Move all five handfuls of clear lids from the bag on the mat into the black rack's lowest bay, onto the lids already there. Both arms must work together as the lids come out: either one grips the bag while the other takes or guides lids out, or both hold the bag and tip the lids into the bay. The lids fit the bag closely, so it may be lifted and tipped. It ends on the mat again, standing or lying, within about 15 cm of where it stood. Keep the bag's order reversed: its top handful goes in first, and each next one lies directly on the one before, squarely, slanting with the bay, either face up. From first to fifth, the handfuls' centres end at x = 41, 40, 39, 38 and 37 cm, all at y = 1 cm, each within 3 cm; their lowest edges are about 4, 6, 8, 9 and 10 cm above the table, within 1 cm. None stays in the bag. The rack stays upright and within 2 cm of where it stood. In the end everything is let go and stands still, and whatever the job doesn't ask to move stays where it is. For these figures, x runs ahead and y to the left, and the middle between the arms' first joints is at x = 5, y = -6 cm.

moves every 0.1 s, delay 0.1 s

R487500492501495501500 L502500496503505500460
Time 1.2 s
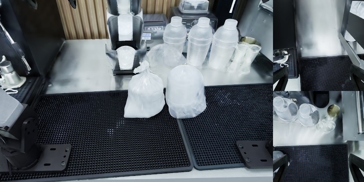C541 R597533384495588547599501510099 L447538377490590543599505512098

R475500483502490502500 L504500493506509500460
R466500476502487502500 L505500490508513500460
R460498473504485503500 L507496490511515499460
R458498472504484504500 L509495493513517499460
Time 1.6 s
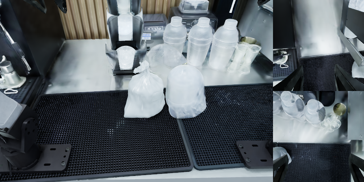C541 R591533380491587548598501517098 L448540374493589545600505505041

R459502473503485505500 L510497495513517499469
R459503474503485505500 L511498496513517500485
R459503475504486506500 L512498497513518500500
R461502476504488506500 L512498498513517500500
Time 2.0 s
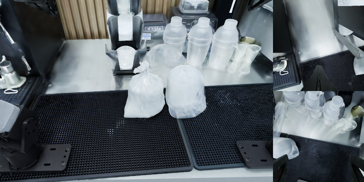C541 R578534370481585548594502535098 L449541370500584554599505492000

R461502477505490507500 L513498499513518499500
R462503478506491507500 L514499499514518499500
R465504480506492506500 L514499499513518499500
R466504481507494506500 L514500499514518499500
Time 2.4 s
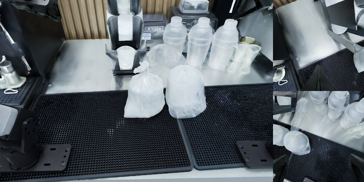C541 R565535361468582547586505550098 L452543367509579560597507476000

R466504483508496506500 L514499500514518499500
R467504485508497506500 L513500500514517499500
R468504487509499507500 L514500501514517499500
R468504489511501508500 L515501501515518498500
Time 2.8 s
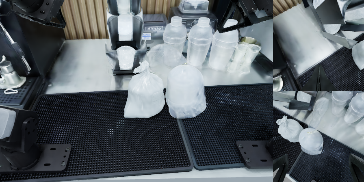C541 R553538351457578546578506562098 L455546365519574565592509462000

R468505490511502508500 L514501502515517498500
R468506492512503509500 L515501502515517498500
R468505494513504511500 L516500502516518498500
R468505494514504512500 L516500502515518499500
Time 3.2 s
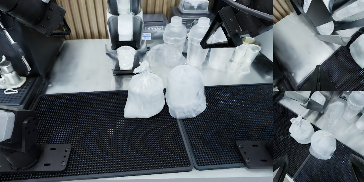C541 R542543344450572548572503569098 L458550364530567568586513450000

R467506495515505513500 L516501502515518499500
R466507496516506514500 L517501502516519498500
R467508497516506514500 L516503501515518498500
R469513500517508514500 L517503501516519498500
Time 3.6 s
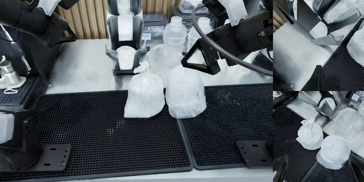C541 R532550338444563554569499573098 L461555363540561569577517439000

R472516502517509516500 L518501501517519498500
R476516503516510516500 L517501501517518498500
R480517504515511518500 L517502501517518498500
R481517504514512519500 L517502502517519498500
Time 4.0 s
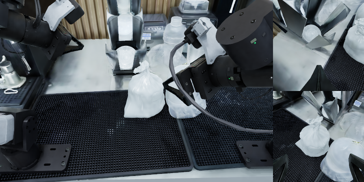C541 R525563335443551564571491570098 L465560362551554567567523430000

R484517504513513520500 L517502502516518498500
R483518505512514521500 L518503502517519498500
R482518506512515522500 L519505501517519498500
R483515507511514522500 L518506501516519499500
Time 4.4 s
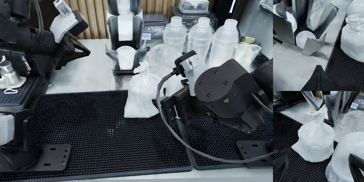C541 R520576336446538575577487563098 L469564362561548563556530423000

R483514508511516522500 L518507501516519499500
R482512510510517523500 L519507502517520498500
R484509509509516521500 L517506501516518498500
R489496506506511519500 L520510502517521498500
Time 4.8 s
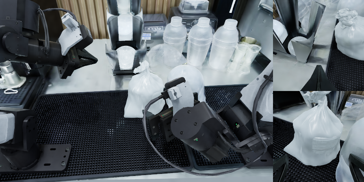C541 R516590338453525585585487551098 L473571362571543556543537418000

R492482504504508518500 L522512503519523498500
R496479503502505513500 L524518505520524497500
R498486502502504507500 L523517505520522497500
R500491502502503503500 L521508505521520496500
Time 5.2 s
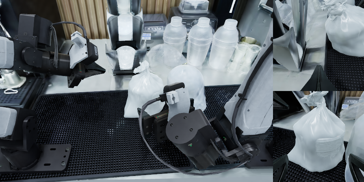C541 R513589338455517587588497547098 L477581363580540545528542414000

R500492501502503503500 L515495505519514496500
R500493502502503502500 L513491505519513495500
R500494502502503502500 L511495503515512496500
R500495502502503501500 L511503501511511497500
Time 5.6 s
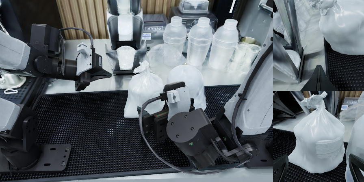C541 R513588338455516588589498546098 L481585365585534540518552416000

R500495501502502501500 L510503499510510497500
R501496501 L509500499510509497500
R501496501 L508500499509509497500
R501497502 L508500498508509497500
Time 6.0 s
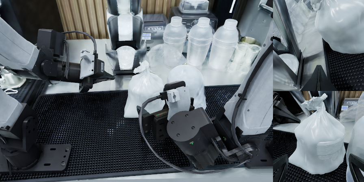C541 R513587338455515588589499546098 L483588366588532536513556418000

R502498502 L508501498507508497500
R502498502 L508498498506507497500
R502499501 L506495498506506497500
R502499501 L505493498505505497500
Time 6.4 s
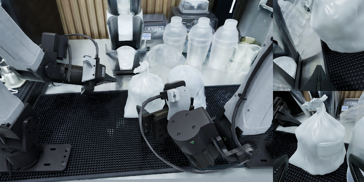C541 R513587338454515588589500546098 L484591366589531533509559420000

R502499501 L504493498504504498500
R502499502501503499500 L503495498502504498500
R502499502501503499500 L503495497502504498500
R502499502501503499500 L503495497502503498500
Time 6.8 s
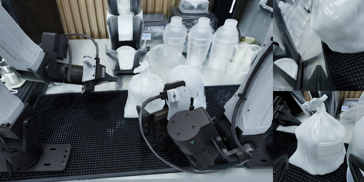C541 R513587338455515588589499546098 L485590366590530533509561421000

R502498501 L503495498501503498500
R502497501 L503495498501503498500
R501496502501502501500 L503495498501503498500
R501495502501503502500 L503495498501503498500
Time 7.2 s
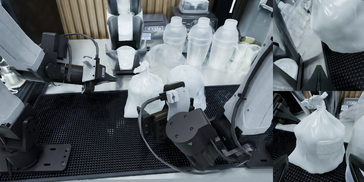C541 R513588338455516588589497546098 L485590366590530533508561421000

R501495501501502502500 L503495498501503498500
R501495501501502502500 L503496498501503498500
R501495501501502502500 L502496499
R501496502501502502500 L501497500
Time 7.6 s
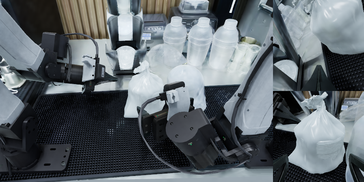C541 R513588338455516588589498546098 L485589366591529531508561421000

R501496501501502502500 L501498500
R501496501
R502497501
R502497502
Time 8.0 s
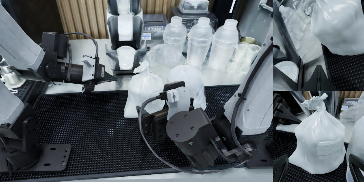C541 R513587338455515588589499546098 L485589366591528531508561421000

R501498504501503500500 L509502501
R500500505501503499500 L517505503
R499501506501504499500 L523507505
R498503507501504499500 L522507511501496500500
R497505507501503498500 L521505515502494500500
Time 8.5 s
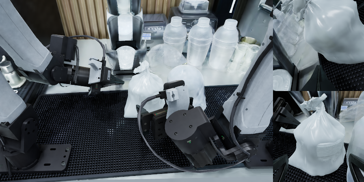C541 R513587339456515588589499545098 L491591364593528525503560420000

R498506507501503498500 L521504517503493500500
R496505509500504499500 L516500515504493500500
R494505511500505499500 L509497511504493499500
R494505511500505499500 L505496506503494499500
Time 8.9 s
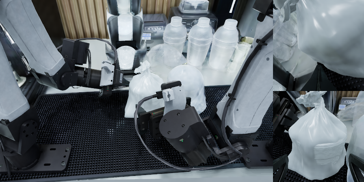C541 R512589342459516590591498541098 L498594365592529526504560420000

R496506510500504498500 L504498502501495500500
R497505508500503498500 L503501499500496500500
R497503506 L502502496499497500500
R496502504500502500500 L503502494
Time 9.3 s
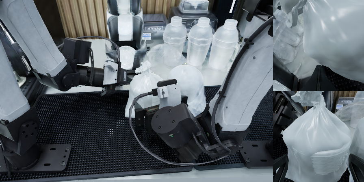C541 R511590345464516592593497537098 L500593366592528529506562422000

R495502504 L504502492
R494501501 L502502491
R493501499500499501500 L500501489
R491500496499496501500 L498501486
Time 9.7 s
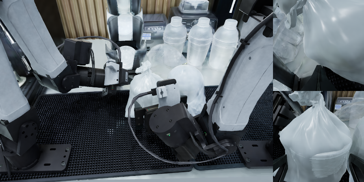C541 R511591346465516592593496536098 L500593367591528532508563423000

R489500494499493501500 L496501483
R488499492499490501500 L494501481
R489499491499489501500 L493501480498503500500
R490499492499490501500 L495501481497504499500
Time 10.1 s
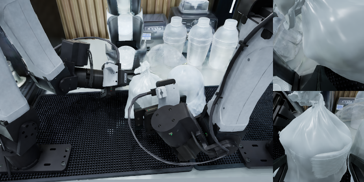C541 R511591345462516591592495539098 L499593365590528534510563423000

R489499491499490501500 L496501481497504499500
R489499491500489501500 L496501481498504499500
R489499491500489502500 L496501482498504499500
R488499490499488502500 L496501481498505499500
